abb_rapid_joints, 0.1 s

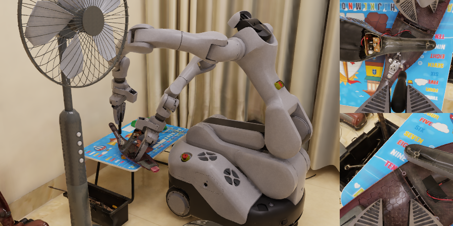R joints 21 10 -115 -71 121 -19 -45, 435 266 22, 37 31 -88, 64 -77 0, 39. L joints -61 48 133 -85 21 -39 -37, 573 247 186, 20 -12 -97, -16 98 -15, 24. Camera -689 1515 875, 56 -76 -34, -81 -59 0
T_ROB_R: MoveAbsJ [20.6,10.4,-115.4,-70.5,121.4,-18.6,-45.3], vmax, fine, tool0;
T_ROB_R: g_MoveTo 38.8;
T_ROB_L: MoveAbsJ [-60.7,48.4,132.9,-84.7,21.3,-39.3,-36.7], vmax, fine, tool0;
T_ROB_L: g_MoveTo 24.3;

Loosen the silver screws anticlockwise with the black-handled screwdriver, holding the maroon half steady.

T_ROB_R: MoveAbsJ [20.6,10.4,-115.4,-70.5,121.5,-18.9,-45.1], vmax, fine, tool0;
T_ROB_R: g_MoveTo 39.6;
T_ROB_L: MoveAbsJ [-61.6,48.8,133.0,-85.2,20.8,-39.8,-37.3], vmax, fine, tool0;
T_ROB_L: g_MoveTo 0.0;
